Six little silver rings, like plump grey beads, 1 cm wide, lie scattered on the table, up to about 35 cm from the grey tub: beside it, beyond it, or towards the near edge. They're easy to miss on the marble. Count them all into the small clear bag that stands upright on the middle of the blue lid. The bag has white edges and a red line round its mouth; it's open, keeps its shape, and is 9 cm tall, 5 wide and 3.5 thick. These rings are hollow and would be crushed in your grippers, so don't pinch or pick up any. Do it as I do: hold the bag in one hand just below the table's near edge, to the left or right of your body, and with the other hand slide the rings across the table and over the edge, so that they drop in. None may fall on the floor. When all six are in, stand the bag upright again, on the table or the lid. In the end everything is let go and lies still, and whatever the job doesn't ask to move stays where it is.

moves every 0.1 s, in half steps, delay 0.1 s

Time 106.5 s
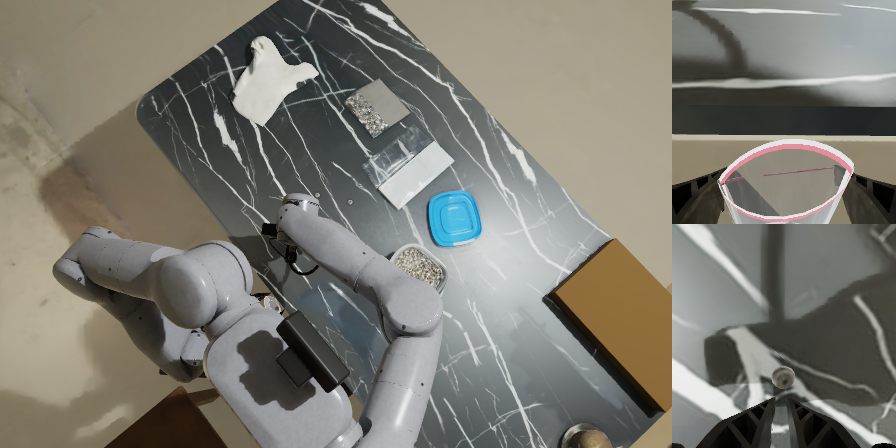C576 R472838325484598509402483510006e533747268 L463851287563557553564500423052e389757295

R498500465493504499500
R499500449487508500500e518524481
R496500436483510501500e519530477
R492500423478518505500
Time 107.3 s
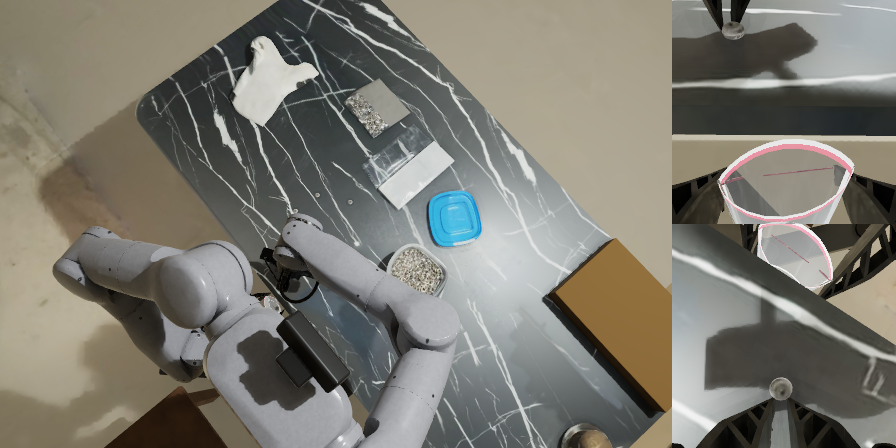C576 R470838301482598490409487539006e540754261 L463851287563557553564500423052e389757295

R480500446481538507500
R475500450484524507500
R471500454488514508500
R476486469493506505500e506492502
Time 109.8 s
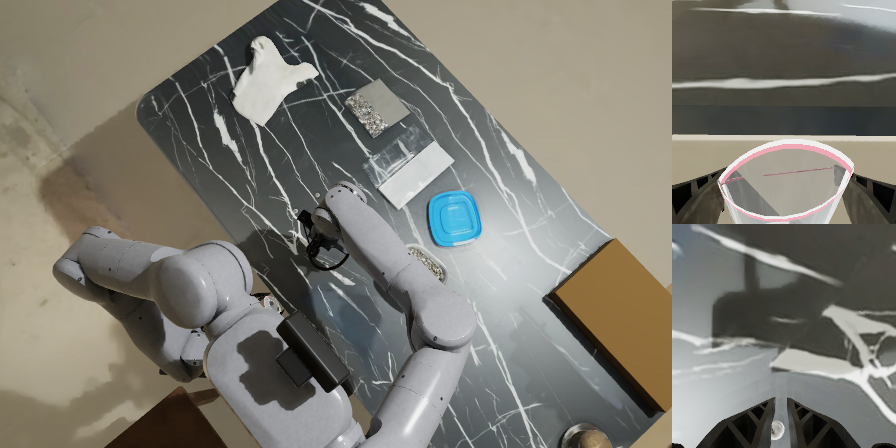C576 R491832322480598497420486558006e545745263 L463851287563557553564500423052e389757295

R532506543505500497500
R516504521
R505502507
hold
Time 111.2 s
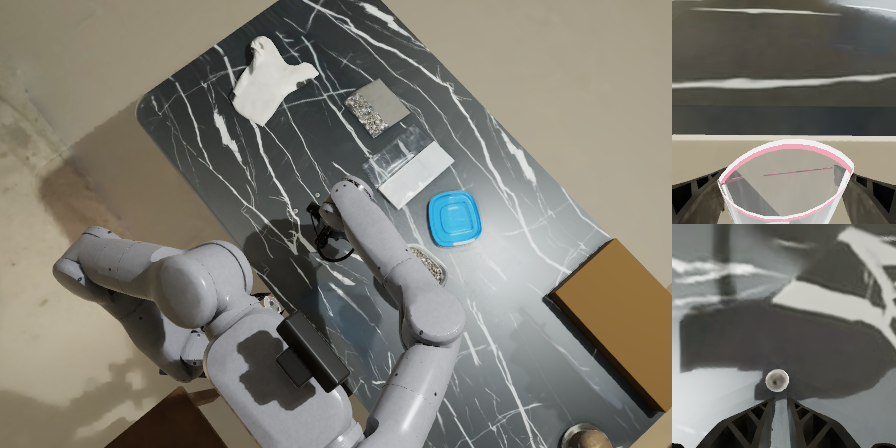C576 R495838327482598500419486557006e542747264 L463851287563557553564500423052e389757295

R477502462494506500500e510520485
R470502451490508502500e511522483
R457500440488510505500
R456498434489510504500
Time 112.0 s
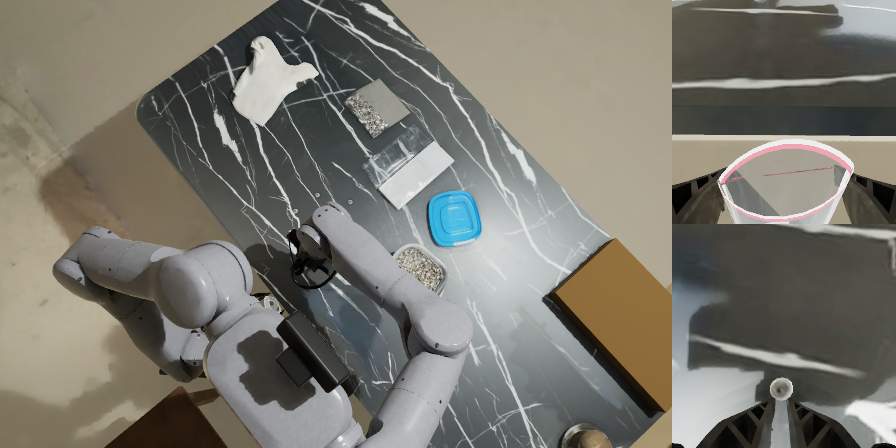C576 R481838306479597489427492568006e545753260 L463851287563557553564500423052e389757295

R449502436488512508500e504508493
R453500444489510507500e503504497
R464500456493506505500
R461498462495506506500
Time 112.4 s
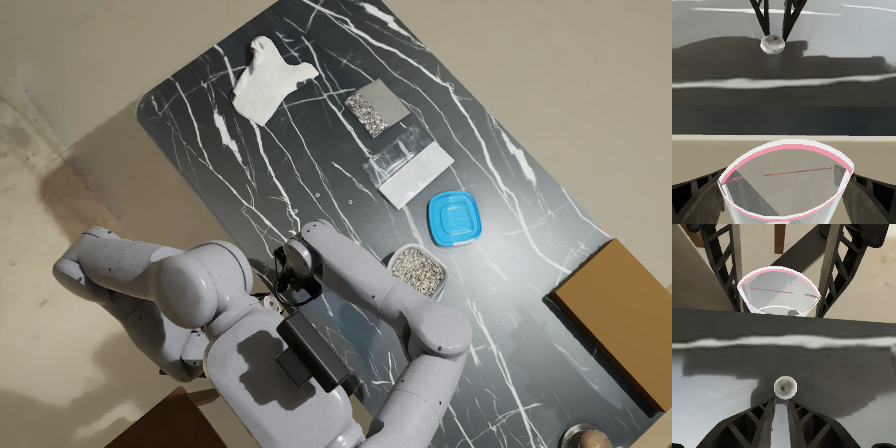C576 R473838296475595484433495574006e545755258 L463851287563557553564500423052e389757295

R461500462495506506500
R463500463496504505500
R475488474
R486474486
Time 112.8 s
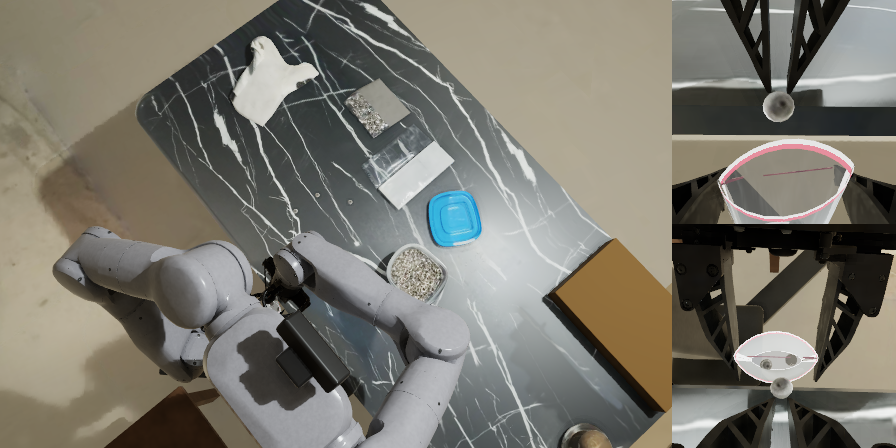C576 R465838288471594482436495576006e545757257 L463851287563557553564500423052e389757295

R494478495
R497490500
hold
hold
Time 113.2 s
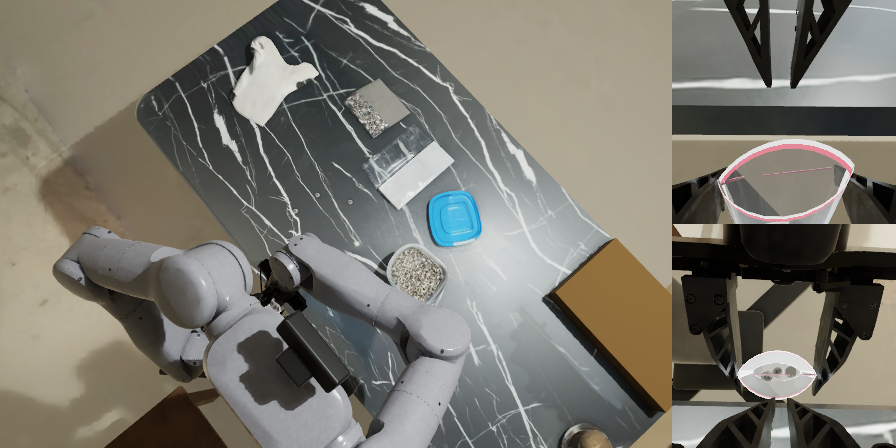C576 R463835287471594482435494576006e545757257 L463851287563557553564500423052e389757295

hold
R506492524505492497500
R511488549512482492500
R517484588526466485500
R520484609534456482500
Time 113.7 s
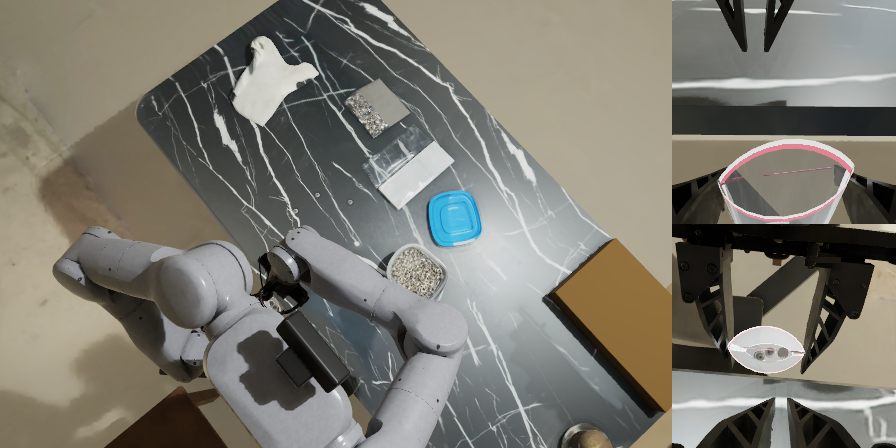C576 R465834294476596485428493569006e542754260 L463851287563557553564500423052e389757295

R523488622537454481500
R523492624539454485500
R525496628540454490500
R528498628542452491500
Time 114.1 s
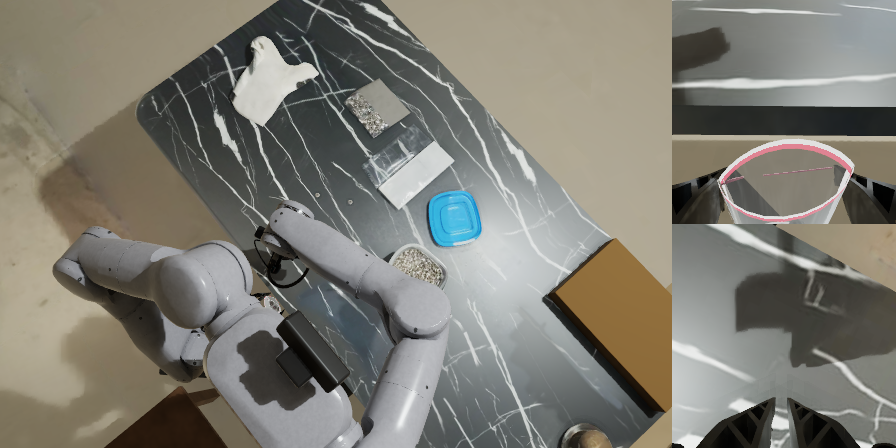C576 R469832318487599506409486539006e535745268 L463851287563557553564500423052e389757295

R527504620539456494500
R526508611535460498500
R521510583526470501500e494514498
R521508559518480500500e497520495
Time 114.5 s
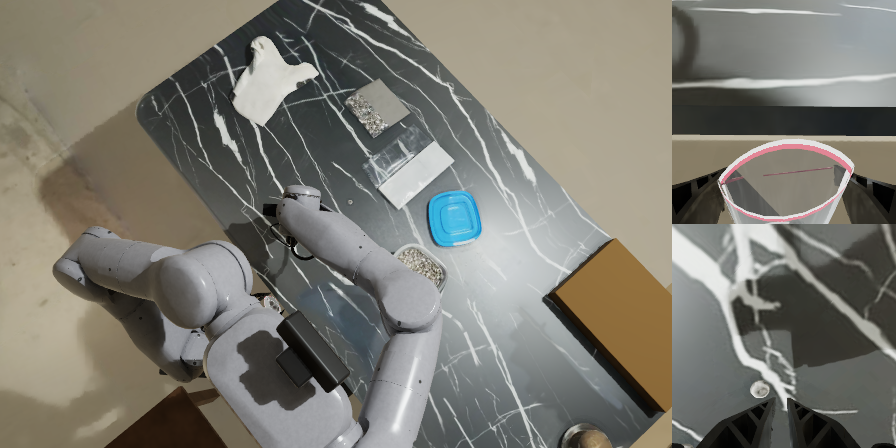C576 R474832342484594529402482504006e532742270 L463851287563557553564500423052e389757295

R502506525507492504500
R503504505
hold
hold
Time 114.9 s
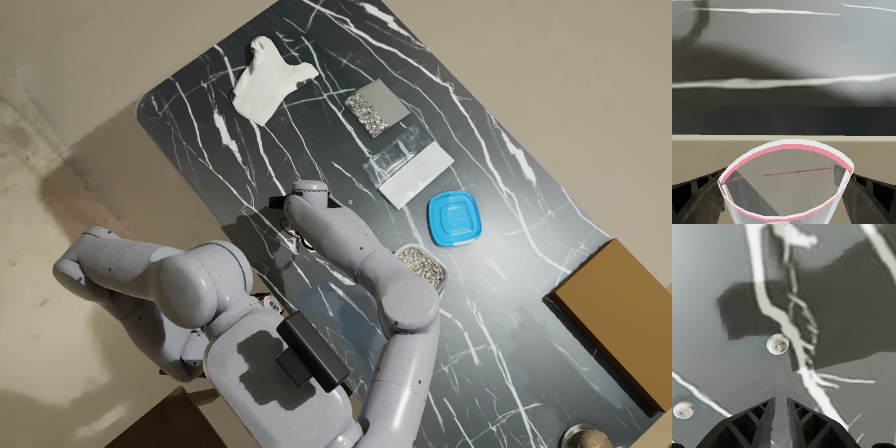C576 R475833348481593533402481497006e531744270 L463851287563557553564500423052e389757295

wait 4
R500514497
R498526496
R500528494
R498522493e499528489
R499512489e510528485
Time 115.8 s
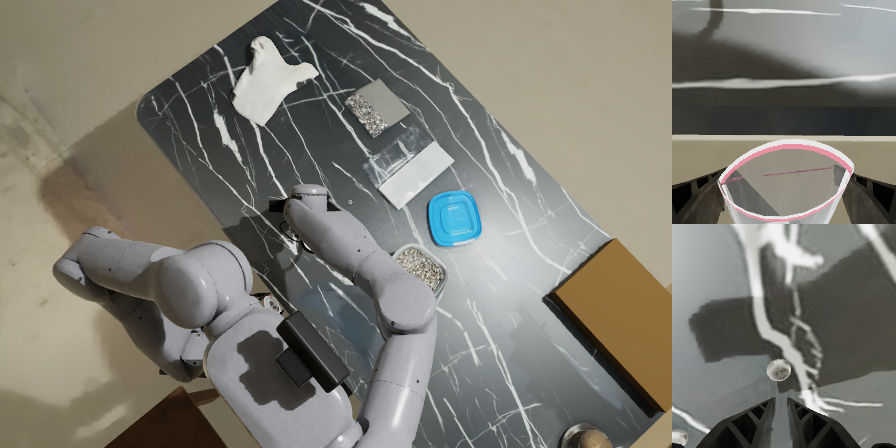C576 R475837346482593533402482496006e531746269 L463851287563557553564500423052e389757295

R500506482
R502502476496504502500
R505502473490506499500
R506502465484506500500
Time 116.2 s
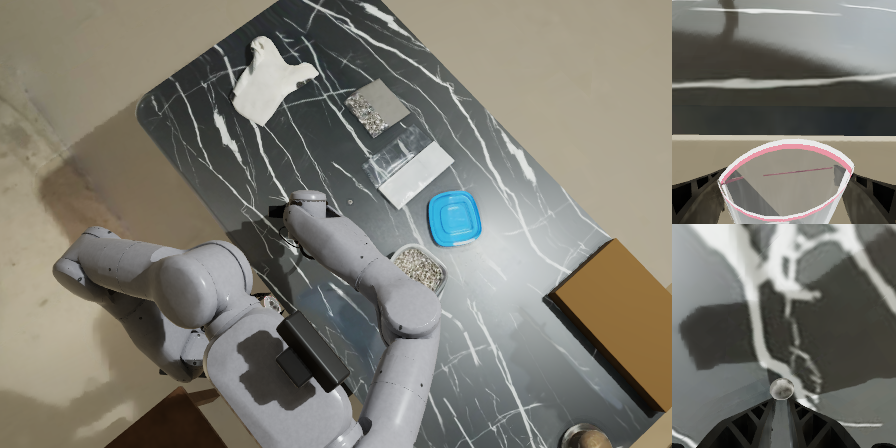C576 R475838343482593531402482498005e533750267 L463851287563557553564500423052e389757295

R505500457482506500500e508520488
R506500453479508500500e507524485
R500500450477512502500
R501500446476512501500
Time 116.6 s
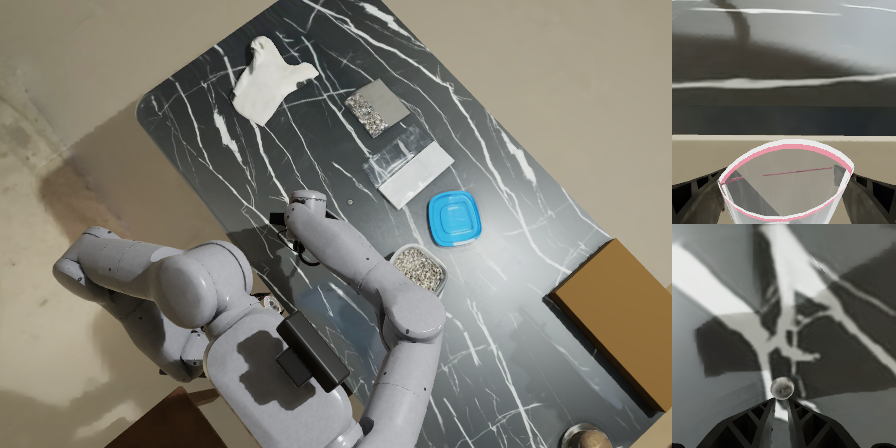C576 R476838334485597519402483506005e534752265 L463851287563557553564500423052e389757295

R502500442475512502500
R502500439475516502500
R503500434473518504500
R500498429472524505500
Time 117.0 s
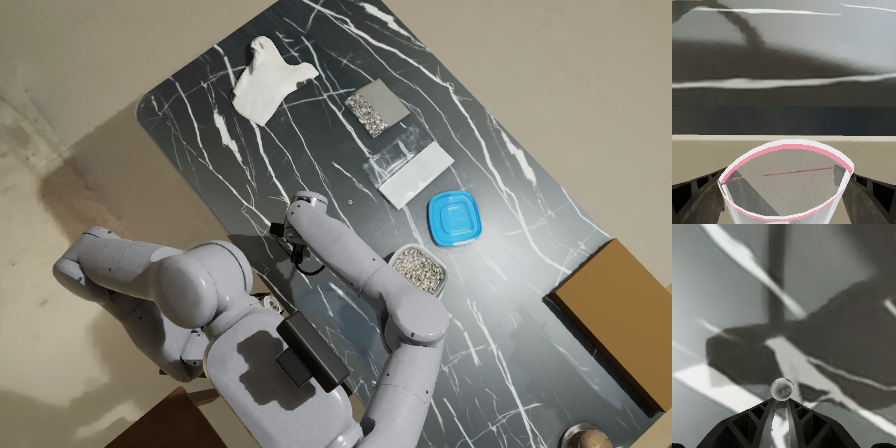C576 R477838321485599502403485519005e535754264 L463851287563557553564500423052e389757295

R500500426473528504500
R493500431478532505500
R490500437483534504500
R490500447489534504500
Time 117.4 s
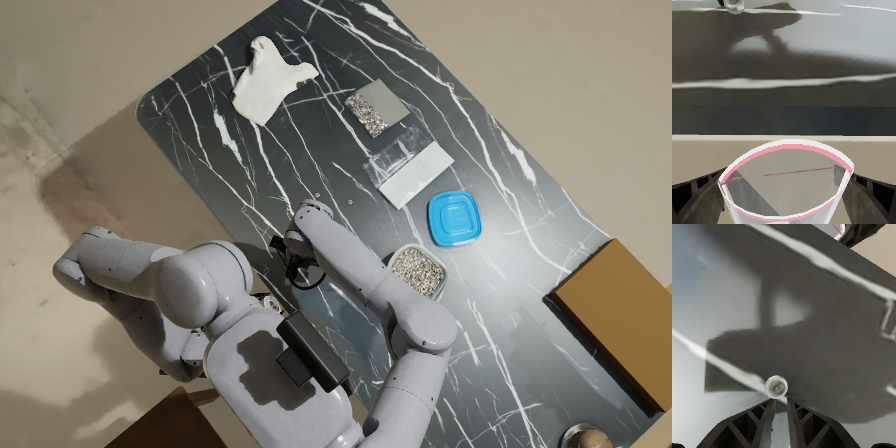C576 R476838308482598489408487538005e538757261 L463851287563557553564500423052e389757295

R488502456493532502500e527502484
R482500456494530500500e523494491
R484500457497526497500
R478500458494518500500
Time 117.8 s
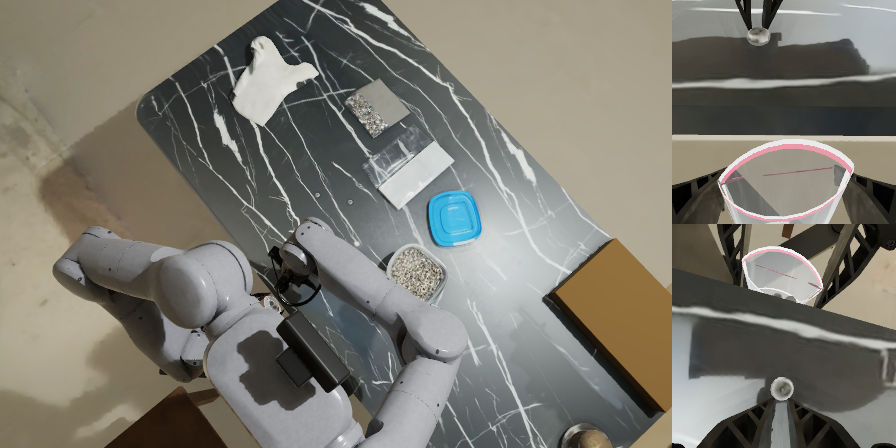C576 R472838298478597489422489561005e543759257 L463851287563557553564500423052e389757295

R472502458490512502500
R467502459488512505500e496500502
R463502461488512508500e496498505
R478488479495506503500
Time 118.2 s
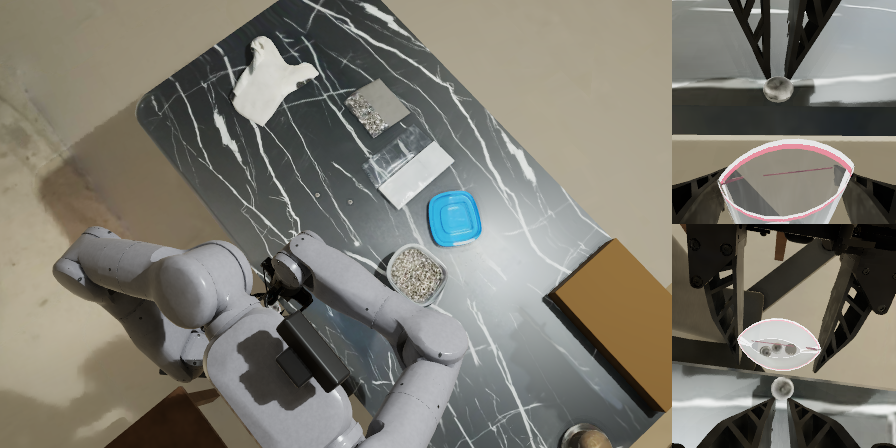C576 R466838289474595484429492570005e544760255 L464851287563557553564500423052e389757295

R489474491
R496478499
R499490502
hold
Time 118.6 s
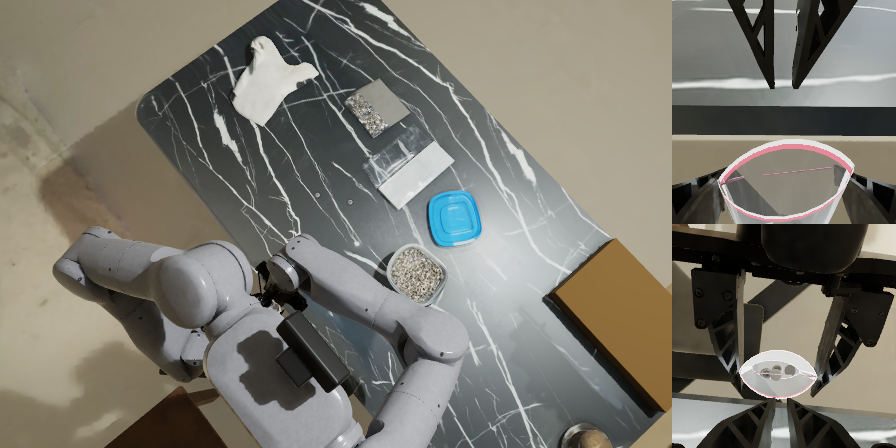C576 R463835287472595483430492571005e544759256 L463851287563557553564500423052e389757295

hold
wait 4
R509496523504494495500
R518492544509488492500
R528488581520480488500
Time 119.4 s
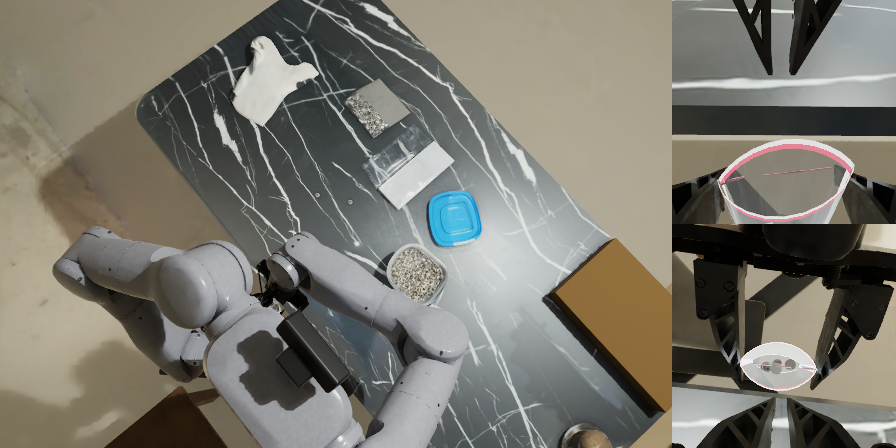C576 R465834289475595484428492569005e543757257 L463851287563557553564500423052e389757295

R536488603529474485500e481444544
R543488623533470483500e478440544
R549490628534468482500
R550494629534470487500
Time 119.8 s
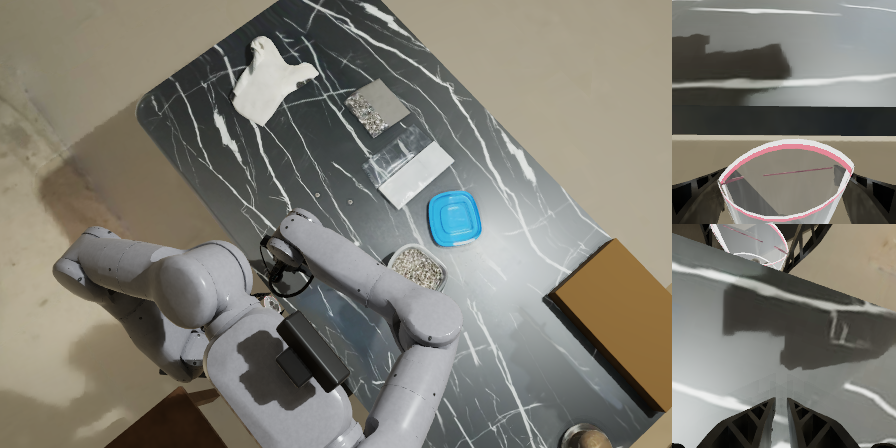C576 R472832310485599499415488552005e540749264 L463851287563557553564500423052e389757295

R549498628535470490500
R553502626535470490500
R550504626536470491500
R546506615534474494500
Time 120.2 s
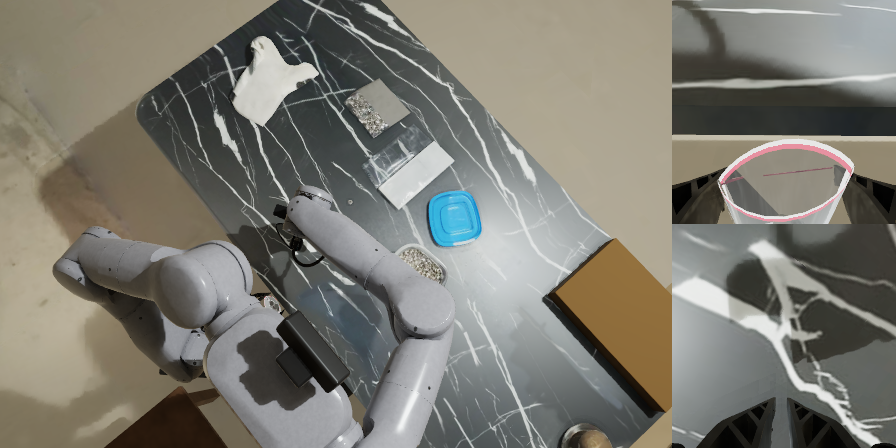C576 R481831337489597522406482528005e537743268 L463851287563557553564500423052e389757295

R544508603529478496500
R533510575520484498500
R526510553513488498500e483516501
R511506525507494498500e490516497
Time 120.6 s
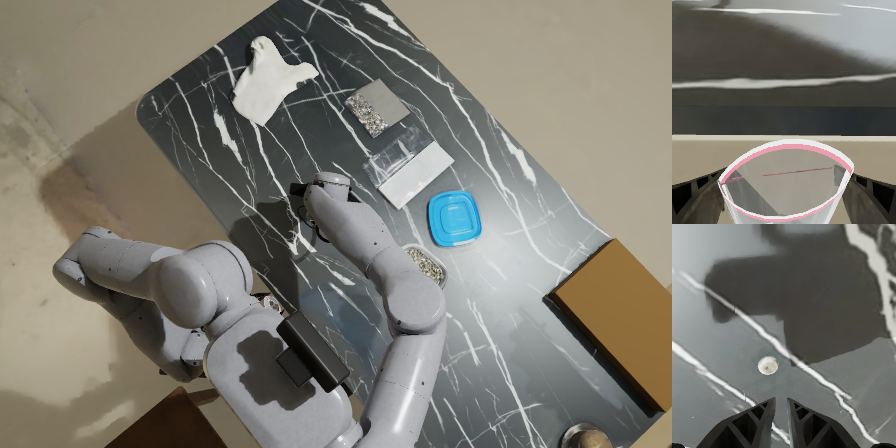C576 R489832356486591538402481510005e534742269 L463851287563557553564500423052e389757295

R497504503
R496502499
hold
hold
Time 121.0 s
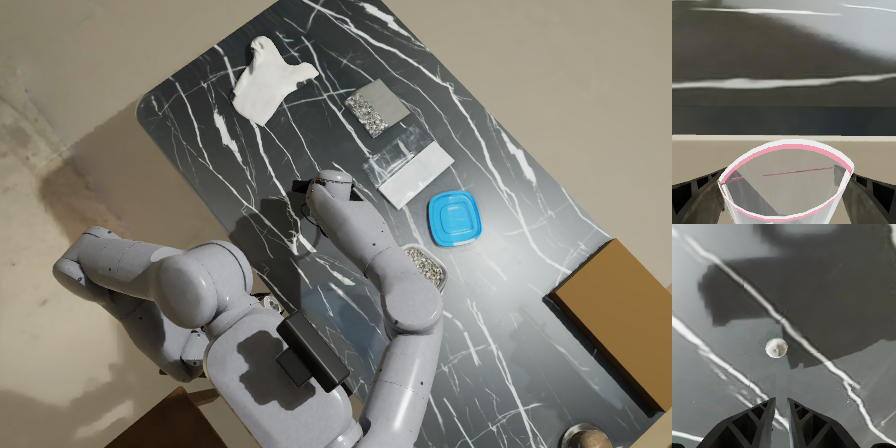C576 R490833357486591540402481508005e533744269 L464851287563557553564500423052e389757295

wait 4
R498512499
R498524496
R498528493
R498524493
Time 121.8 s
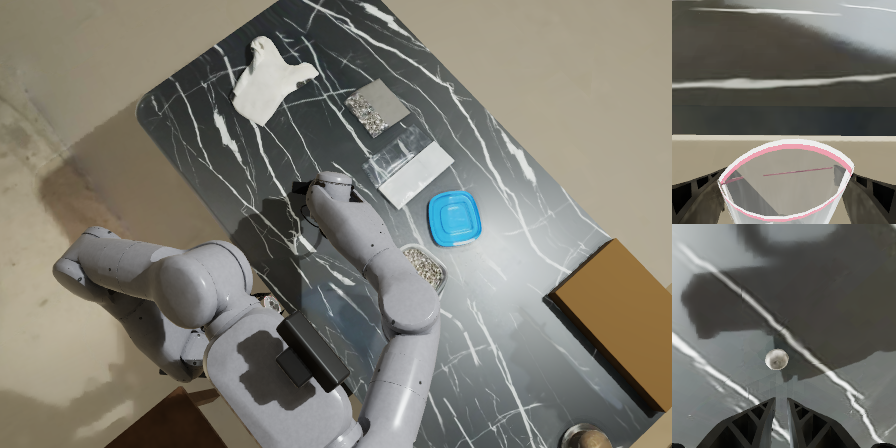C576 R489836357485591540402481508005e532745269 L463851287563557553564500423052e389757295

R499514489
R499506483e516520487
R501502477494500500500e517520486
R498504472489504504500
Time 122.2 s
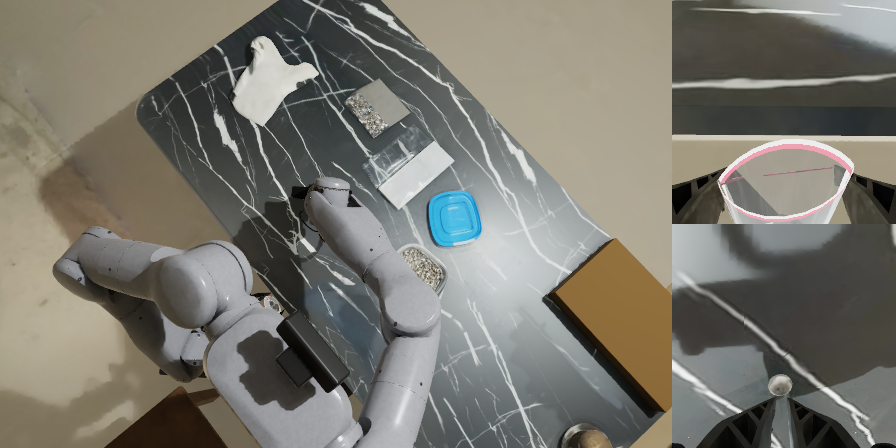C576 R489838355486591539402482508005e533748268 L463851287563557553564500423052e389757295

R500502469487506502500
R498502462484506500500
R499502457482506500500
R498502456480508502500
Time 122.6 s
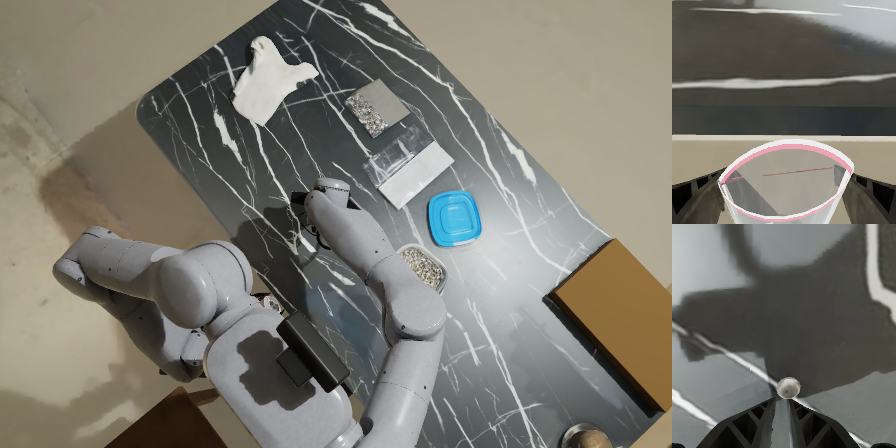C576 R489838348487594531403482514005e534749267 L463851287563557553564500423052e389757295

R499500452479510503500
R496500446476510503500e508518488
R497500442476510503500e506522487
R489502438474512506500
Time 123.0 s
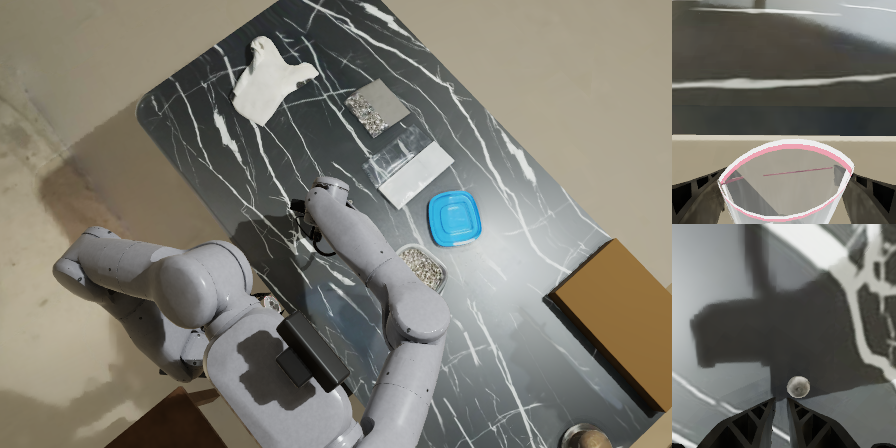C576 R489838338488598516404484523005e535751265 L463851287563557553564500423052e389757295

R492502433472516505500
R490500431472518505500
R487500426472520508500
R485500422472522508500
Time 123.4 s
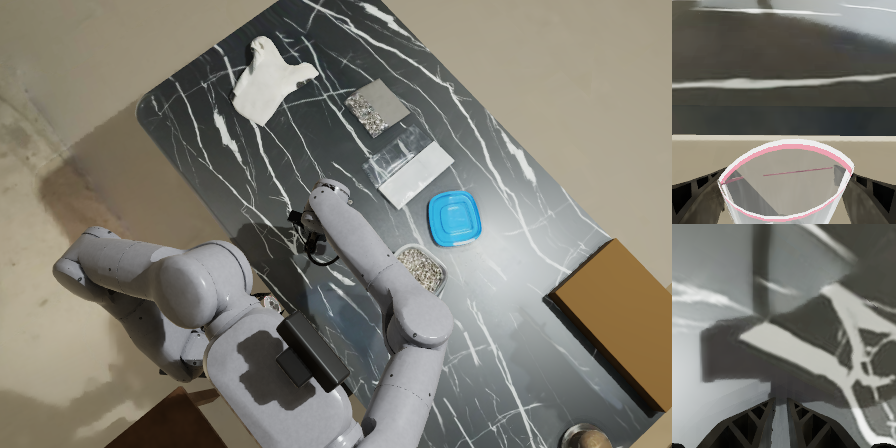C576 R486838324485599498408486537005e537754263 L463851287563557553564500423052e389757295

R483500420475526508500
R479500422478530508500
R477502431485530506500e534500482
R477502441490528502500e533492486
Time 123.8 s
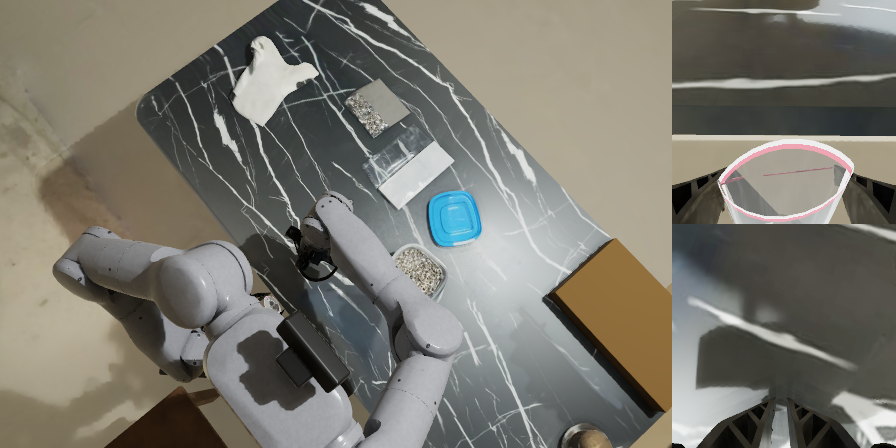C576 R482838309477596486418489557005e541758259 L463851287563557553564500423052e389757295

R485502450495524496500
R478500455497524497500
R466502450496516499500
R457502448494510498500e500496503
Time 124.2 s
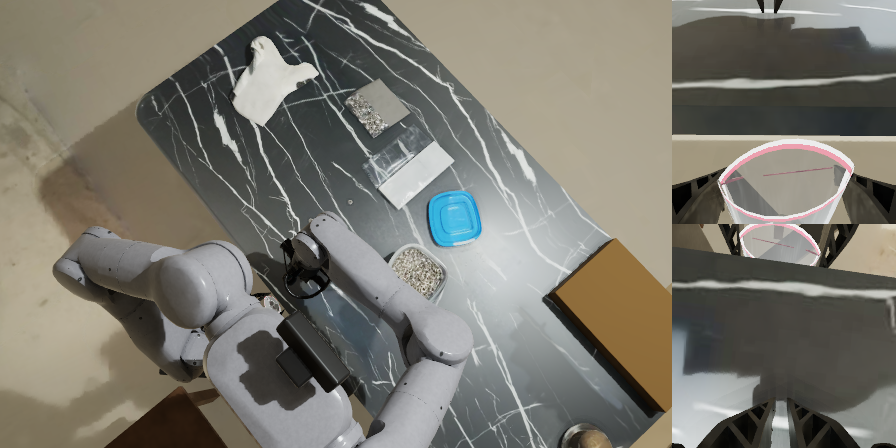C576 R477838300476596487430492571005e545758256 L464851287563557553564500423052e389757295

R456502453490506502500e495492509
R461500462489502507500
R466500466488508511500
R460500464487510512500
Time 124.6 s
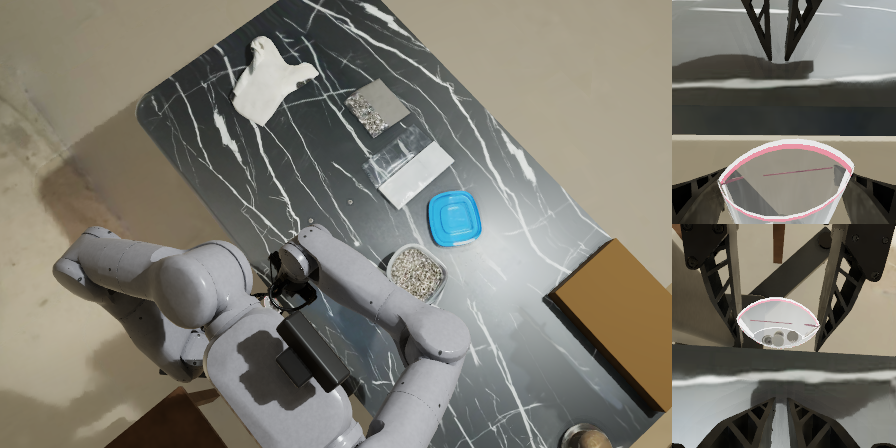C576 R468838292472594482434495575005e544758256 L463851287563557553564500423052e389757295

R472488474491506508500
R483474486e508484506
R494478495e509480511
R503492500
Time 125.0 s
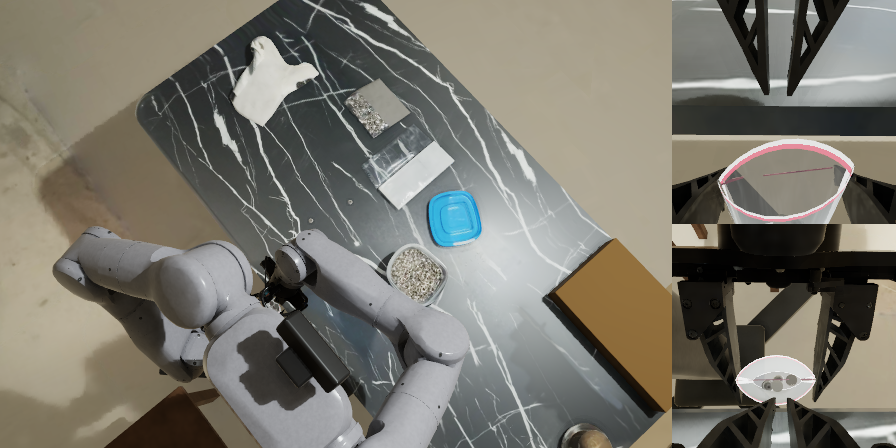C576 R463835287466592478438496578005e544760255 L463851287563557553564500423052e389757295

R504500498
hold
hold
R510496516505492497500
R519490537509484492500
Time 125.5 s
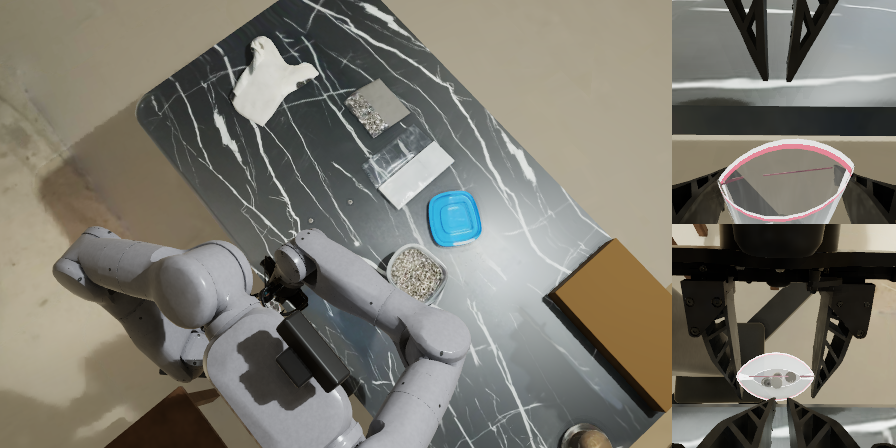C576 R464834288467592478437495577005e544758257 L463851287563557553564500423052e389757295

R533486572520474486500
R539484596527466484500
R545486614531460485500e474438546
R548490622534458484500e474442541
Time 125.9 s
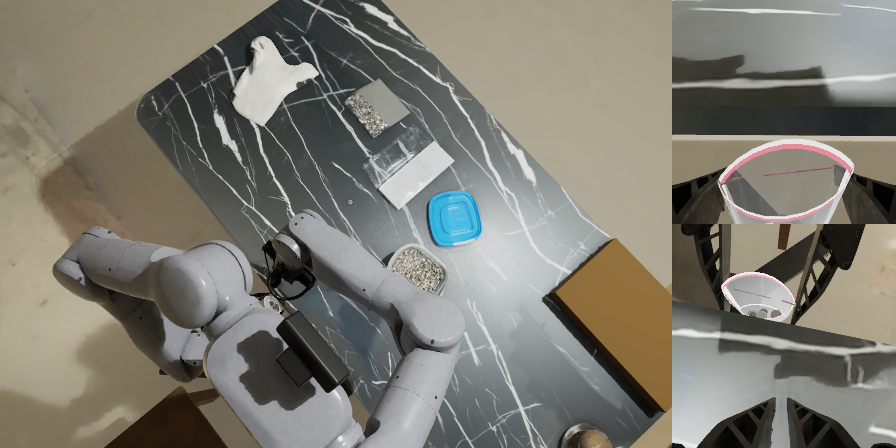C576 R470832302478597487422491561005e541751263 L463851287563557553564500423052e389757295

R556496626539458485500
R551500622537458490500
R550504608532464493500
R546506597528468495500
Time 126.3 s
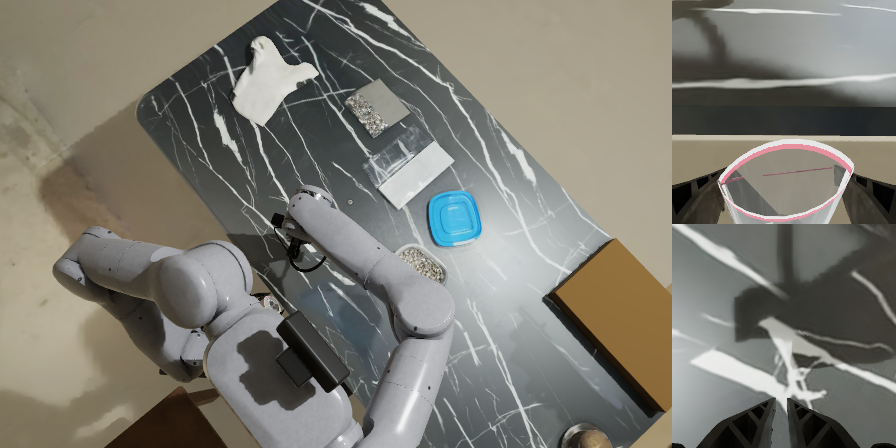C576 R478832324486599505407485534005e537743268 L463851287563557553564500423052e389757295

R536508572521476497500
R525508550514484499500e494512498
R513504524508492499500e498514496
R502502504
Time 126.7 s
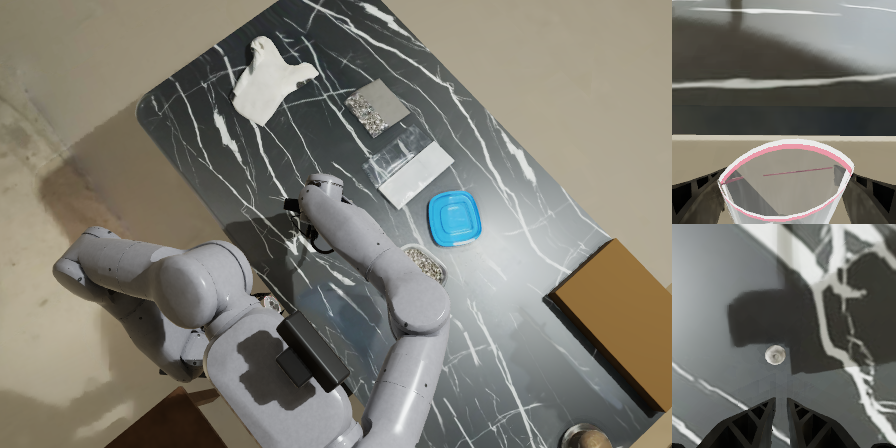C576 R485833340486597519402483513005e536742269 L464851287563557553564500423052e389757295

hold
hold
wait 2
R500514500
R498526499
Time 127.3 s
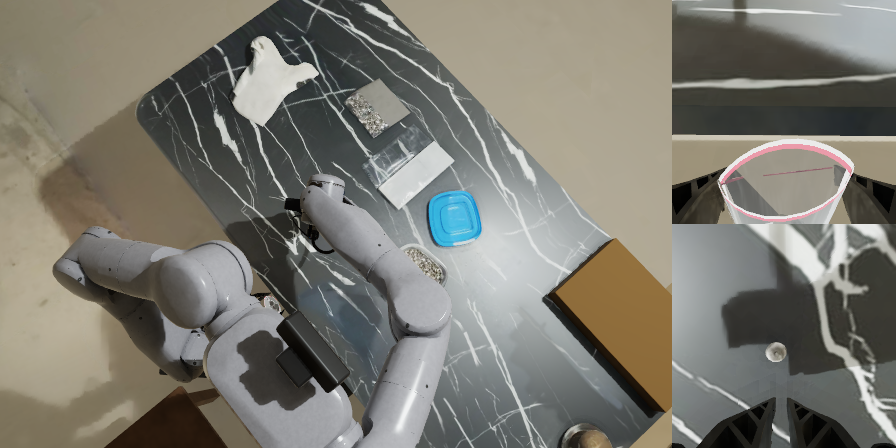C576 R485833341485597520402482513005e536743268 L463851287563557553564500423052e389757295

R500528494
R496522492
R498514487e503524490
R499506483e512524486
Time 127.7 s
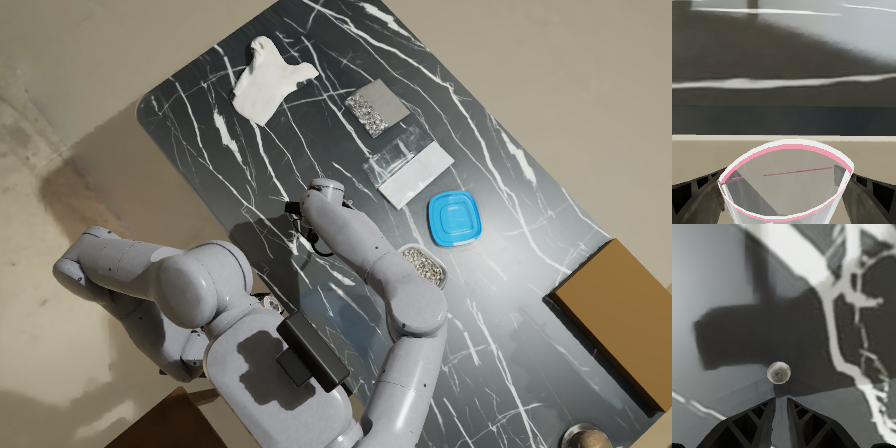C576 R485838340486597520402483513005e535745268 L463851287563557553564500423052e389757295

R493502471493504502500
R496502465489508501500
R494500458487510502500
R493500452486512501500
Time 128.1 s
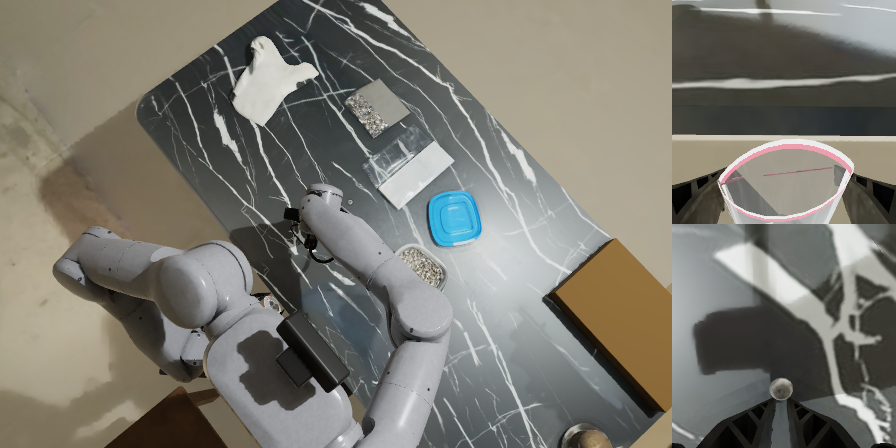C576 R485838334486598516403484517005e537749266 L463851287563557553564500423052e389757295

R491500445483516501500
R489500441482518503500e510524482
R488500437481520504500e511528481
R483502433479522506500
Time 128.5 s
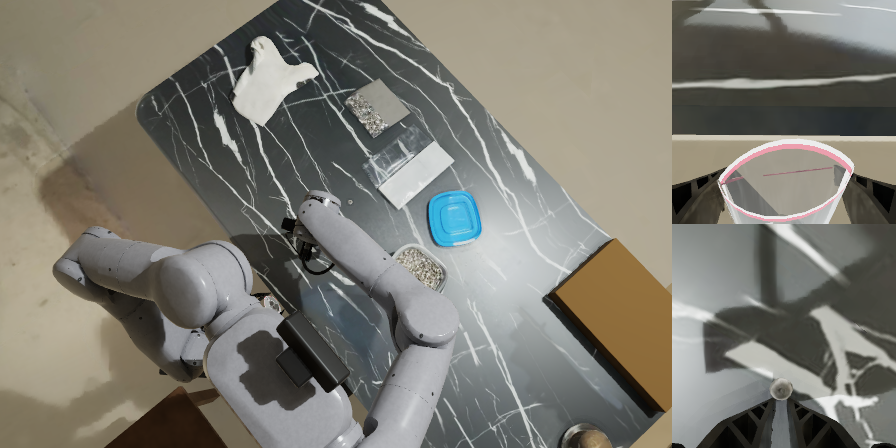C576 R484838323487599506406486531005e539751263 L463851287563557553564500423052e389757295

R479500429479526506500
R475500427478532505500
R470502424479534506500
R462502424481532507500
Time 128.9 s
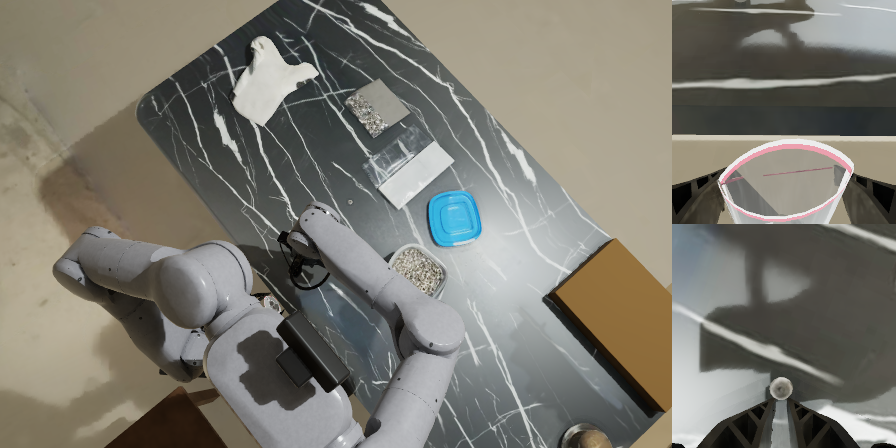C576 R479838309484599494415489552005e542756260 L463851287563557553564500423052e389757295

R459500428482524509500e514506486
R458500435485518508500e511498493
R469502450490512505500
R469502456492510506500
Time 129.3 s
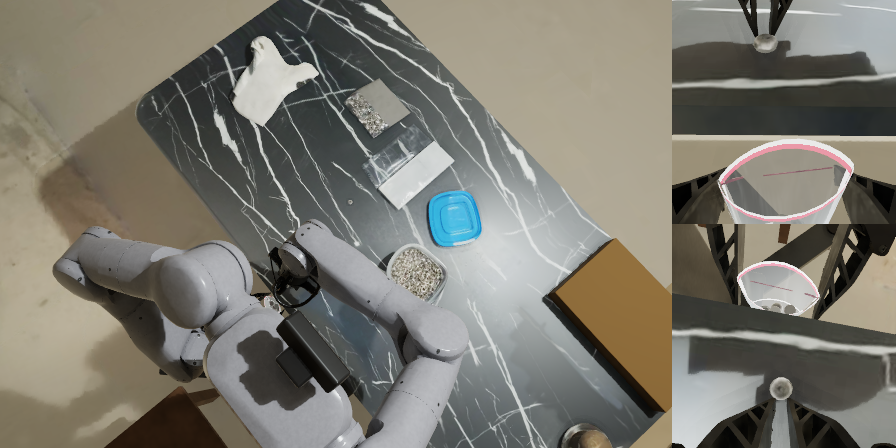C576 R471838296477596487426492567005e544758257 L463851287563557553564500423052e389757295

R465502457493508505500
R464502459493506505500e497502500
R474488472495502503500e501488508
R489474485
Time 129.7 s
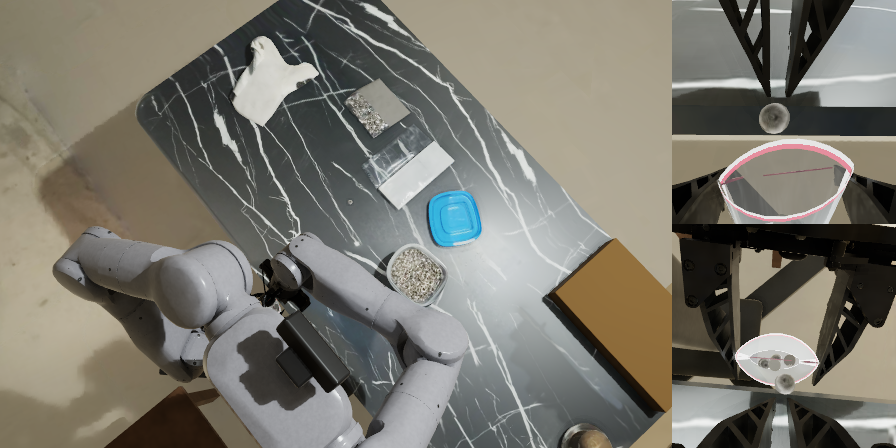C576 R465838289472595484431492571005e544760255 L463851287563557553564500423052e389757295

R495480496
R497490500
hold
hold
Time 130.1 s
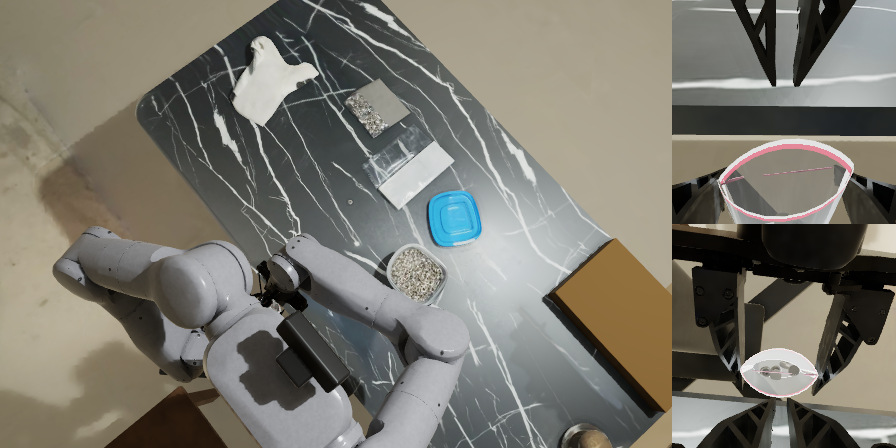C576 R464835287473595483430493571005e544758257 L463851287563557553564500423052e389757295

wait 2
R514496520505498497500
R530492541510496495500
R556488576515492492500
R575488597518490489500
R585490614522490487500e507440529
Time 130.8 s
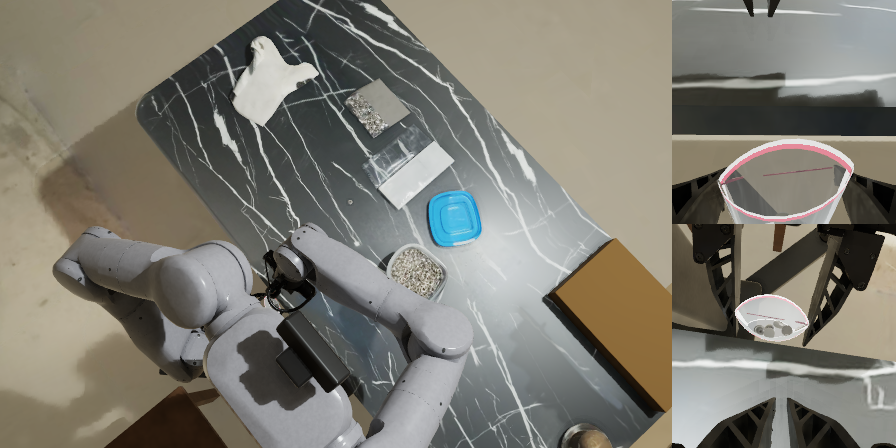C576 R469833294476596487427491568005e545755258 L463851287563557553564500423052e389757295

R588492619523488485500e502442528
R595496620524488484500
R594498619524490487500
R592500617523490488500
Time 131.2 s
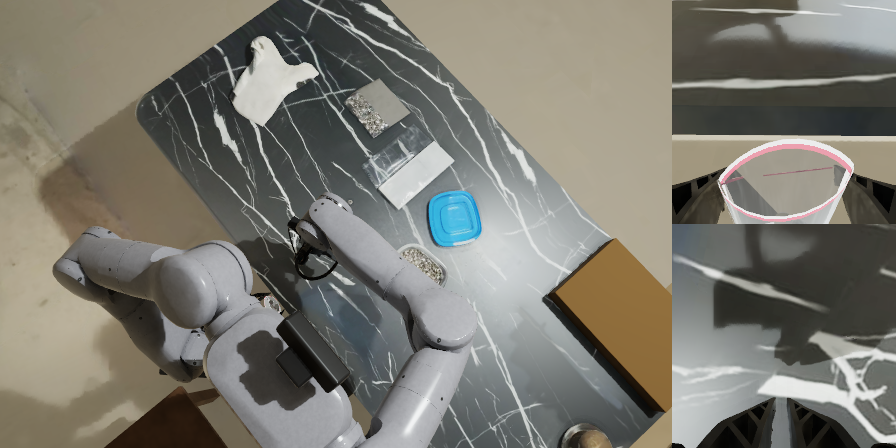C576 R487831320485599503420486558005e545745263 L463851287563557553564500423052e389757295

R592504617523490488500
R585508606522492490500
R579508598519492490500
R560508574514494493500
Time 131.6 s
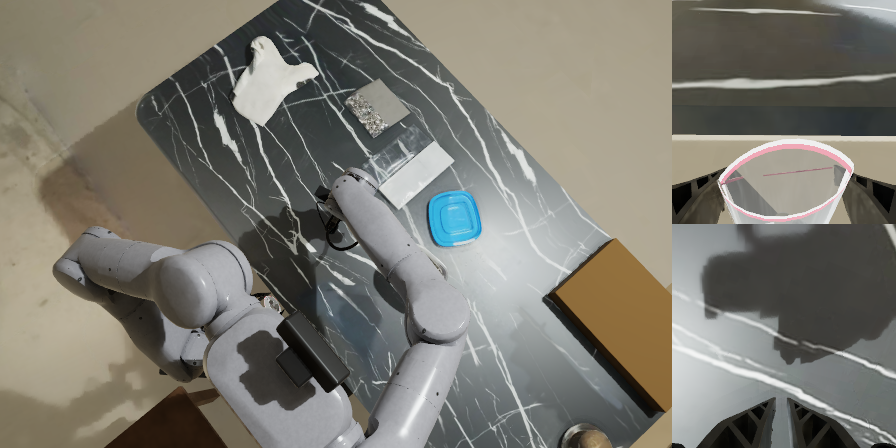C576 R504832343491598518415483549005e542742266 L463851287563557553564500423052e389757295

R544508553510496495500
R520508522
R506506505
hold
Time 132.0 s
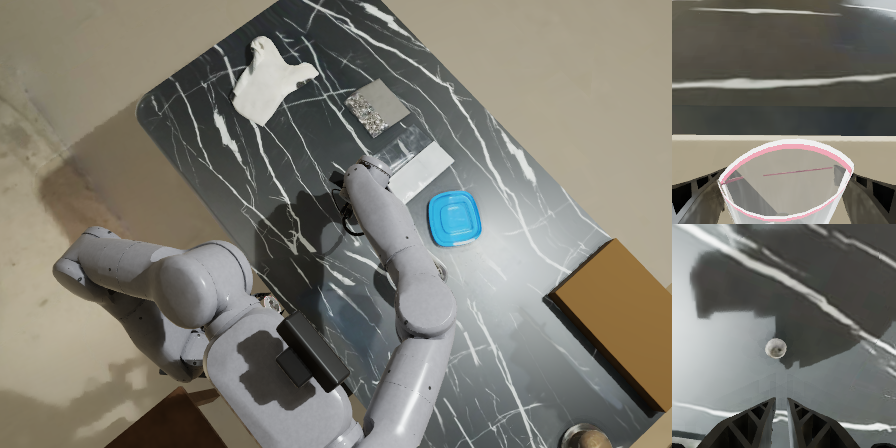C576 R512833352493597524413482546005e538742268 L463851287563557553564500423052e389757295

hold
R504502498
R503502497
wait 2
R506502500
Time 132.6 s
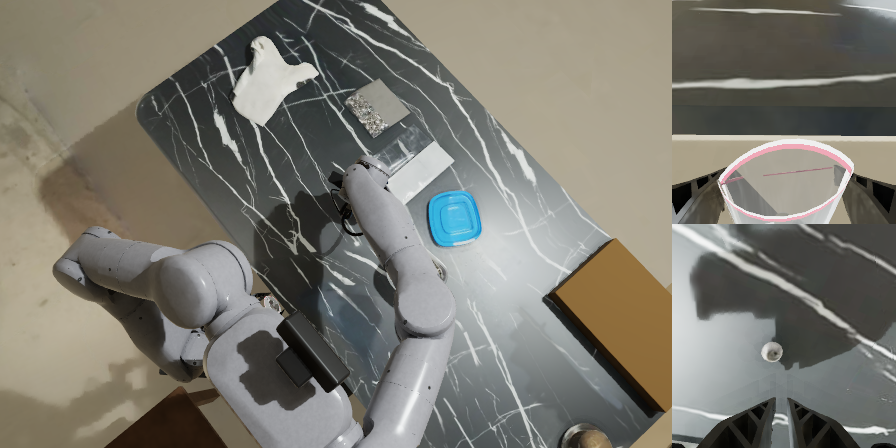C576 R511833352493597524413482546005e537742268 L463851287563557553564500423052e389757295

R506502500
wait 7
R498514499
R497526497
R492526494
R490520494
